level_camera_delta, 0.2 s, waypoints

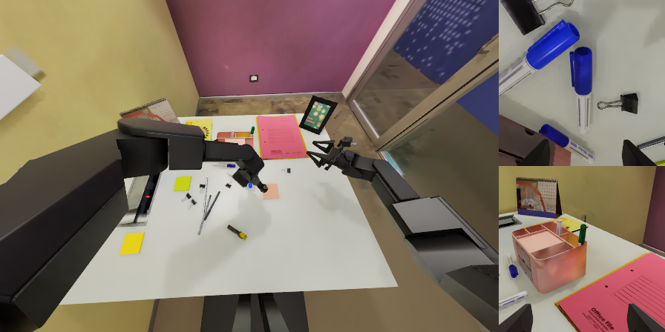R 258 462 349, -82 7 57, 57 0 82, 59. L -36 573 269, -27 94 21, -63 -1 -78, 46. Base. Camera 661, 0 87 50, 100 0 0

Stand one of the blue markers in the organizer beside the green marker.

R500500500500500500501 L501501502501500500495 B500500500
